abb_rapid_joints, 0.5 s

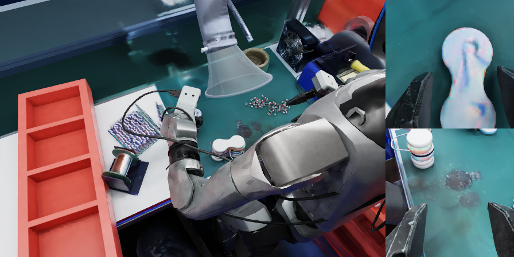R joints -2 -73 46 -28 35 -7 18, 168 -72 101, 31 82 -49, 93 -36 -1, 43. L joints -20 41 -19 3 -16 38 -35, 312 142 13, 48 -48 -74, -69 -72 2, 43. Camera -83 324 642, 49 -23 -84, -43 -91 0
T_ROB_R: MoveAbsJ [-2.0,-72.9,45.9,-28.2,35.0,-6.7,17.5], vmax, fine, tool0;
T_ROB_R: g_MoveTo 42.9;
T_ROB_L: MoveAbsJ [-19.6,41.4,-19.3,3.2,-16.3,37.7,-34.6], vmax, fine, tool0;
T_ROB_L: g_MoveTo 43.3;

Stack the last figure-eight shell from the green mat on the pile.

T_ROB_R: g_MoveTo 44.0;
T_ROB_L: MoveAbsJ [-19.7,41.0,-20.0,4.1,-15.9,36.6,-34.5], vmax, fine, tool0;
T_ROB_L: g_MoveTo 39.0;
